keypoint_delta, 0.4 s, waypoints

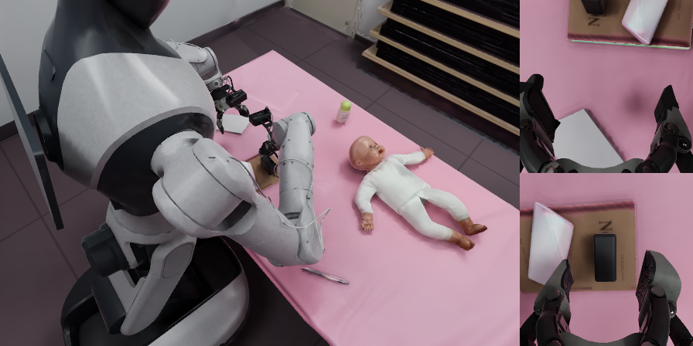R 33 793 675, -26 87 43, 86 1 50, 68. L -90 778 783, 47 75 -46, -77 8 -64, 103. Camera 900, 0 81 59, 100 0 0

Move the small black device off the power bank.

R498568498504500500496500497 L500500500504499504497499498
